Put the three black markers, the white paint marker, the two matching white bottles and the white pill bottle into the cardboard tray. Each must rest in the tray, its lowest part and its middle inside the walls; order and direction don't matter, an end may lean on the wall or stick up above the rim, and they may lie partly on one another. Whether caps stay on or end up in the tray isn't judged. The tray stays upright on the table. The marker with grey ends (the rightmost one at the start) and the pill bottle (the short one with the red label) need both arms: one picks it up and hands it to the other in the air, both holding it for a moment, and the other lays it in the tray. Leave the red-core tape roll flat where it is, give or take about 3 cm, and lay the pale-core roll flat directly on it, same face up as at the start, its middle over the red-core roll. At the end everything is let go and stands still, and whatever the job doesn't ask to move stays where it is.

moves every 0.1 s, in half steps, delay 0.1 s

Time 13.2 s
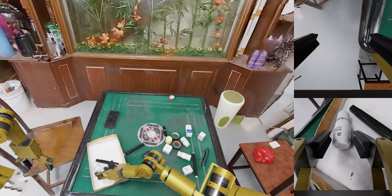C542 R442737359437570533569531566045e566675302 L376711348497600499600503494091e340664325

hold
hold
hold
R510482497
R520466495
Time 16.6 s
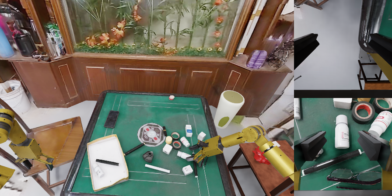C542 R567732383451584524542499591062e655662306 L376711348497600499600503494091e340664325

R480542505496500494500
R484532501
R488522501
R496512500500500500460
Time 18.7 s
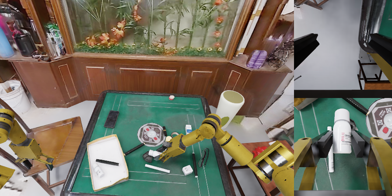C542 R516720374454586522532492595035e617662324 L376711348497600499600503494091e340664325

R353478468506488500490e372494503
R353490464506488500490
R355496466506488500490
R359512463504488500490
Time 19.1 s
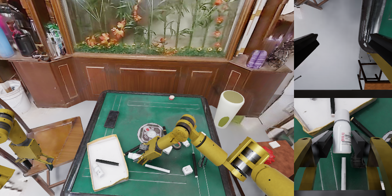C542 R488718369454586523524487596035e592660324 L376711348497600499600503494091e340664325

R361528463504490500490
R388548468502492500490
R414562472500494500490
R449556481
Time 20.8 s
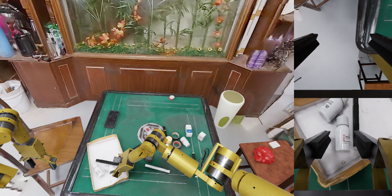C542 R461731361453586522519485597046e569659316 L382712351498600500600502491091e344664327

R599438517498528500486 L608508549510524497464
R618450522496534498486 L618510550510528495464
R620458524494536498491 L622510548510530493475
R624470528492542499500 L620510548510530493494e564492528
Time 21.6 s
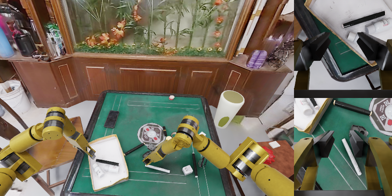C542 R508714368471590533568495573032e595660325 L431716372511598513587497450053e368659339

R618492524490546499500 L613512544510532493500
R618496524490546499500 L615512546510532493500
R618500524492548499500 L616514548510530493500
R620504522490546499500 L616516548510528493500
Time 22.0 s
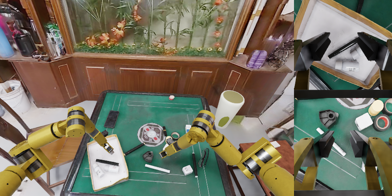C542 R534712372484593534590499544032e605659326 L456719383520596518572498430053e381657342

R620508524490544499500 L611518547508524495500
R622512526492544499500 L611520545508522495500
R622524526492540499500 L595520536506516496500
R624532526492538499500 L574524527504510498500
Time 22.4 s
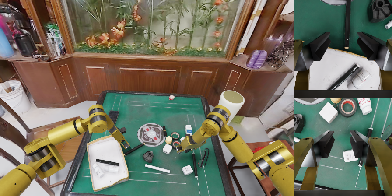C542 R559714378496595531599500513032e616660325 L479723393528594520558500418053e396654342

R604546523492530499500 L541526515
R582558521494522498500 L516528503
R545552511496514498500 L504518502
R514544503e499524486 L500508498
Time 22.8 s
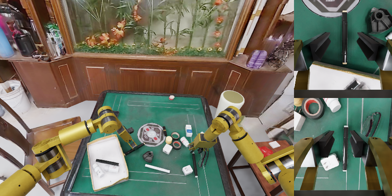C542 R578724382502596527600500493032e625662322 L487728396529594520555501416053e404653341

R502524500
R500508496
hold
hold
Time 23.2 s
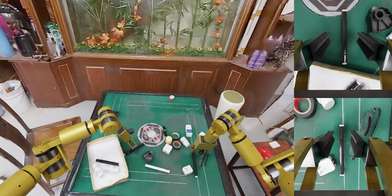C542 R580729382503597526600499491032e626666320 L487729396529594520555501416053e404653341

R500520498508498499493 L502520500
R498540496516498499493 L504540502
R501552492512498497495 L504550500
R503556492 L506552500
R502542494 L504540500
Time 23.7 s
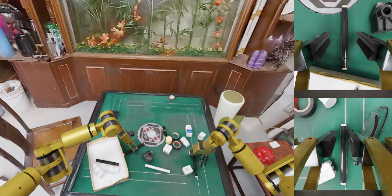C542 R579736383503594534600500493025e628671316 L488736397529593520555501416053e405656339

R502530496 L504526498
R500514498502500500475 L502512500500498500460
R500506498502500500475 L500504500500498500460
R500502498500500500486 L500500498500500500460
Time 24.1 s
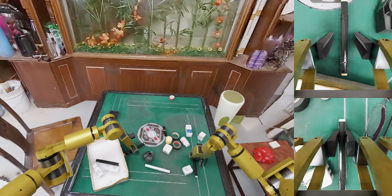C542 R579741382503594535600499493015e629673313 L489741397529594520555501417032e407658338

R500500500498500500486 L500500500500500500479
R500500500500500500486 L500500500500500500487
L500500500500500500487
L500500500500500500487
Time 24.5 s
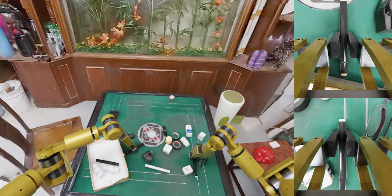C542 R579741382503594535600499493015e629673313 L489741397529594520556501417015e407658338

hold
hold
R498478500 L500480500
R496456500 L500460500
R470426506501500510490 L498418502498504498490
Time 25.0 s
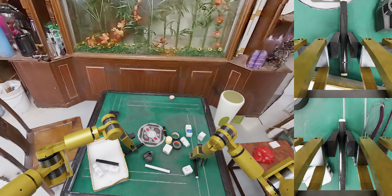C542 R580739381504594534600498493015e629673314 L488739397528594520555501417015e406656339

R449406509501500518490 L494384502498506498490
R417414514504500528490 L474382506498508496490
R391426515506500534490 L454392501496510496490
R381448512505498538490 L414434498496510496490
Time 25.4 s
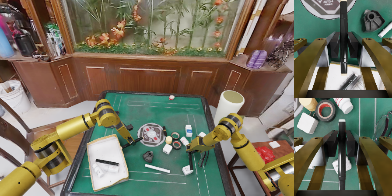C542 R566722383489593535599514492015e626669318 L485718395531594515550497414015e401648343

R372466511503498542490 L385470494496512494490
R374482511503500542490 L369508489494512496490
R372492507503500542490 L363530491492510497490
R372502505501500540490 L377552488492510497490
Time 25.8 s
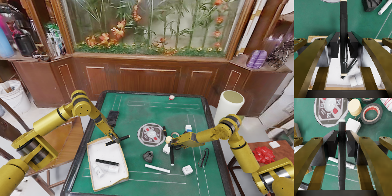C542 R539714386461583539589544495015e620674316 L462713392535593508541492409015e382650345

R372508503501498538490 L385568488494508498490
R382512502500498530490 L425586489494504498490
R398516499499500522490 L466594494496502498490
R422510499499500516490 L489576493
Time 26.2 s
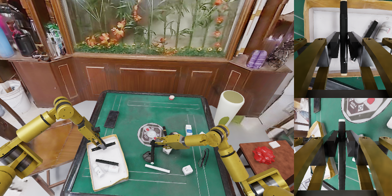C542 R513715389441570540575566496015e611683310 L444728390537593502534488407015e366658340

R450510495499498508490 L500556494
R476506498 L504536496
R494500498 L504522496
L502510498500500500515
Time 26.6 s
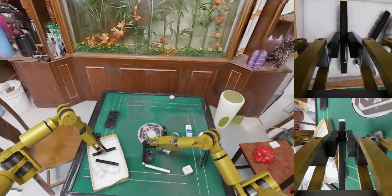C542 R504716388437567539571570496015e606685308 L443738390538593501534487407015e366662337

L502504498500500500515
L500502500500500502512
hold
hold
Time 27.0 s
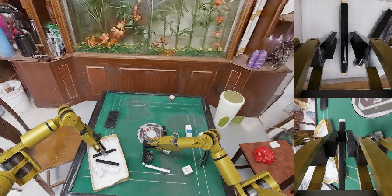C542 R504716388437567539571570496015e606685308 L443739389537593501534487407027e367663337

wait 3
L498480500
L494462500
L496442502498494496500
L498430500495486492500
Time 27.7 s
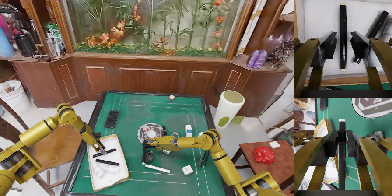C542 R504716388437567539571570496015e606685308 L443734389537593500535486407027e366661338

L525424490491470485500
L551420481487458479500
L568436473484456475521
L580452469482452473521
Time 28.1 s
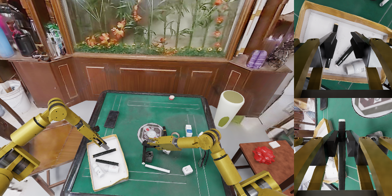C542 R504716388437567539571570496015e606685308 L450718386548588503555473421031e363661337

L584468464480450473514
L582474464482450475500
L586478460482452475500
L589478460482452473500
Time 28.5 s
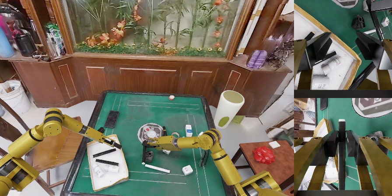C542 R504716388437567539571570496015e606685308 L467710381561578514574450454047e363670332

L591484458482456475500
L595486459482460477500
L588496466487470483500
L575504477491480489500
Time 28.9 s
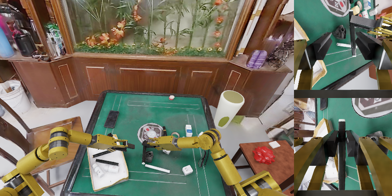C542 R504716388437567539571570496015e606685308 L486706375567568528573433488047e372681325

L553512488496490494500
L536520498e529516484
L516514501
L506504496
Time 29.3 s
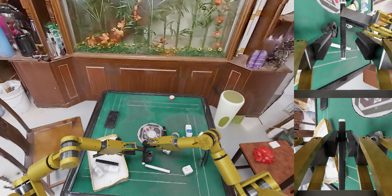C542 R504716388437567539571570496015e606685308 L495708373568567530571430494047e381685321

hold
hold
L515514507
L527530512
L531536512500500498500
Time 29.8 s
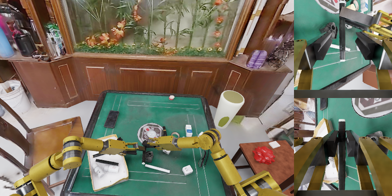C542 R504716388437567539571570496015e606685308 L498710375568566531571430494047e382686321

L533536512
L522528506
L516516503
L508508503500500500460
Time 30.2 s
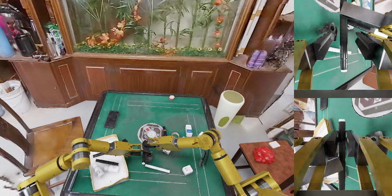C542 R504716388437567539571570496015e606685308 L503716377569566531570429494047e385687319

L504504500500500500460
L500502500500500502466
L500500498500500500485
L502498500500500500486
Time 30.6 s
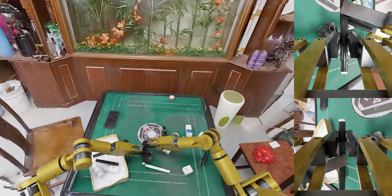C542 R504716389437567539572570496015e606685308 L504717377569566531570429494015e386687319

L500500500500500500486
L500500500500500500486
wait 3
R500500500500500500526
R500500500500500500526
R518492497500500500522
R536484492500500500506
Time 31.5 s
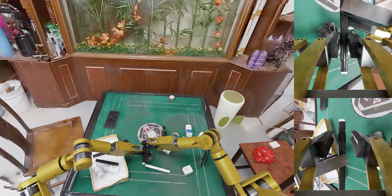C542 R504716388437567539571570496037e607685308 L504717377569566531571429494015e386687319

R568486501502496494500 L482496503502504504490
R593492508503490486500 L464494508506510506490
R614500518504482476519 L433490521513520515490
R624504528508476469519 L404490529516528523490
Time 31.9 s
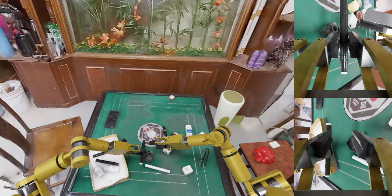C542 R519714387439571535576565502043e616681310 L499717377568568528573433487015e382684322

R624506532508474465512 L396484537522534527490
R620510532510474463500 L396488539524538530490
R617508534510472465500 L398492539524540532490
R617514534508472463500 L402494537526542534490
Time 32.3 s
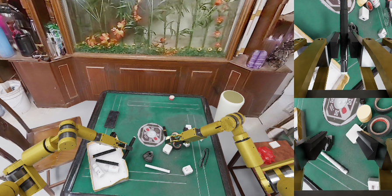C542 R544717393452583528588542524058e626670318 L479715382560578521576454455015e371673331

R615518536508476465500 L404498537526542534490
R611520535508476469500 L406504534526542532490
R590528528505482478500 L406514536524542532490
R568532523503490486500 L406522534524542532490
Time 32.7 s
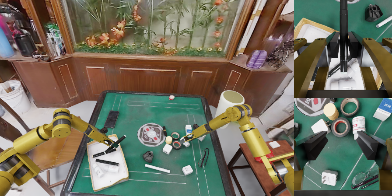C542 R567722399468591525588518544058e631661322 L459716388545587520563485424015e364662337

R535534514501496492500 L414540536522538531490
R508534505 L420558533520534529490
R498520500 L444564526513524521490
R498506498 L463568517509516513490
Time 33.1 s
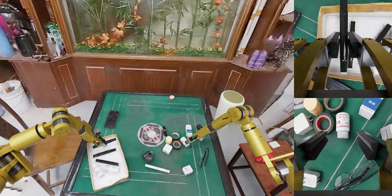C542 R574728402473593526588513546058e632660322 L443726395531592524539510408015e360659337

L483560509504508506490
L492552505
L498534502
L500522498
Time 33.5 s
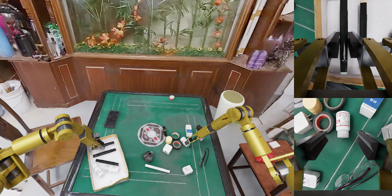C542 R574728402473593525588513546058e632660321 L439737398529592525534515407015e358662335

L502512500498500500515
L500506500498500500515
L500500500500500500512
hold
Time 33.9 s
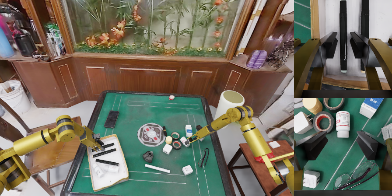C542 R574728402473593525588513546058e632660321 L438739398528593525534515407027e359663334

hold
hold
hold
R498520500 L500476500
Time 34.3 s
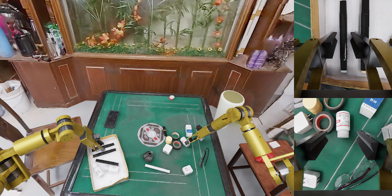C542 R574728402473593525588513546058e632661321 L438739398528593525534515407027e359663335

R496538502 L498452500
R494546500498498500500 L496420500
R494546502 L490400497
R496534502 L488422497
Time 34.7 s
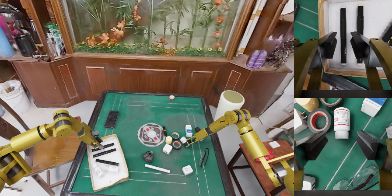C542 R573735403473593525587513547058e631663321 L438728397528593524534514407027e358659337

R496522498 L488452495
R496512498500500500460 L492478495
R498504498500500500460 L498492500
R500500500500500500460
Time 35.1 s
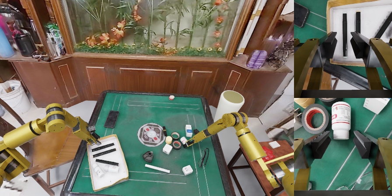C542 R573740403473593525587513547038e629664320 L436719396528593525534515407027e357655338

R500500500500500500472
R500500500500500500472
R500500500500500500472
R494482498 L516494501496494496500
R490466495 L534488502492488495500
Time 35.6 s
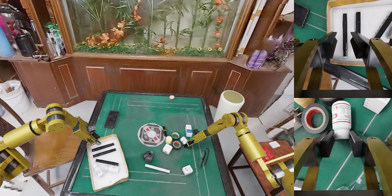C542 R573740403473593525587513547029e629664320 L436719396528593524535514407027e358655338

R465458492498502504490 L564478504483472485500
R443454490499504510490 L586470504472458476500
R411452486495508518490 L592470504468452470500
R395456483492510525490 L590470504466450468500
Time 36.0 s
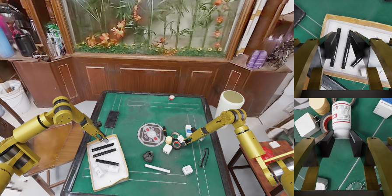C542 R564732401469592524588518544029e627663322 L449715397535592517558493419027e366654342

R385460482490512531490 L586474502464448468540
R385466482488514535490 L586474504464446466540
R388476479488514535490 L582476504464448468528
R386478480486516537490 L584478502462446469510
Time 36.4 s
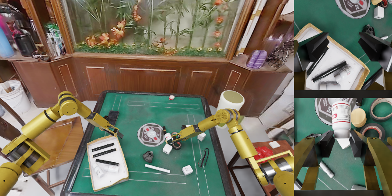C542 R541723397450584521585542532029e619666322 L467708398552585511579458455062e374655343

R386482478486516533490 L586480502464450468500
R384484478488514531490 L592484502466452470500
R394486479492510525490 L582494502472462478500
R411490482493508518490 L574504499481474483500
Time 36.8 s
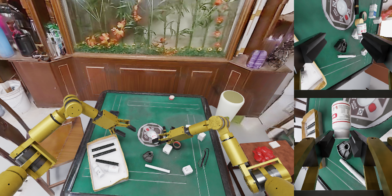C542 R517719394434572521575563518029e611673318 L485704400566574513575434501067e380659341

R437492486495504512490 L552514500489486491500
R459496489496500506490 L534524498
R480498495 L516516499
R494498498 L504504498
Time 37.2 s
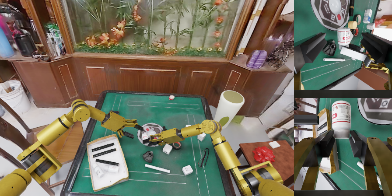C542 R505717392429567521570570515029e605676316 L494706401569571514570429512067e386662340

hold
hold
L516518503500498498500
L530536506
L538544503
